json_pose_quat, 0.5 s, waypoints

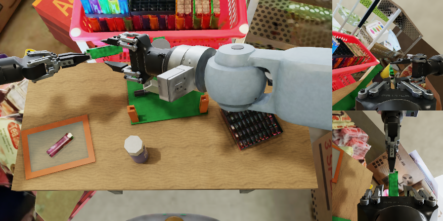R 475 118 792, 42 80 -42, 66 5 75, 45. L 463 162 796, 31 -92 -23, -68 -39 62, 9. Camera 136 -29 1364, 34 4 -94, -1 -100 -4
{"right": {"position": [0.475, 0.118, 0.792], "rotation": [0.029, -0.433, -0.723, -0.537], "gripper": 0.045}, "left": {"position": [0.463, 0.162, 0.796], "rotation": [0.511, 0.756, -0.214, 0.349], "gripper": 0.009}}

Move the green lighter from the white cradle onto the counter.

{"right": {"gripper": 0.000}, "left": {"gripper": 0.000}}
